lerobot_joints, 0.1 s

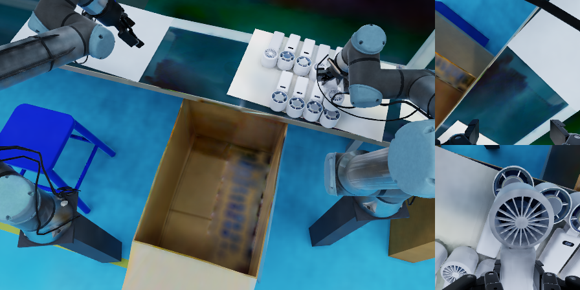R joints 84 -108 145 -144 -90 -1, 365 -413 103, 29 -2 -96, 7 100 0, 42. L joints 53 -83 109 -138 -105 31, 511 206 212, 14 -42 -90, 94 33 -1, 88. Camera -294 8 1061, 43 -3 -90, -8 -100 -1
{"right_j1.pos": 84.1, "right_j2.pos": -107.5, "right_j3.pos": 145.4, "right_j4.pos": -144.4, "right_j5.pos": -89.5, "right_j6.pos": -1.4, "right_grip.pos": 48, "left_j1.pos": 52.8, "left_j2.pos": -83.2, "left_j3.pos": 109.5, "left_j4.pos": -138.3, "left_j5.pos": -104.7, "left_j6.pos": 30.9, "left_grip.pos": 100}

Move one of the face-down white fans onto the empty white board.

{"right_j1.pos": 97.0, "right_j2.pos": -91.8, "right_j3.pos": 133.3, "right_j4.pos": -148.0, "right_j5.pos": -85.5, "right_j6.pos": -15.1, "right_grip.pos": 2, "left_j1.pos": 50.9, "left_j2.pos": -71.8, "left_j3.pos": 100.4, "left_j4.pos": -137.1, "left_j5.pos": -108.3, "left_j6.pos": 42.4, "left_grip.pos": 100}
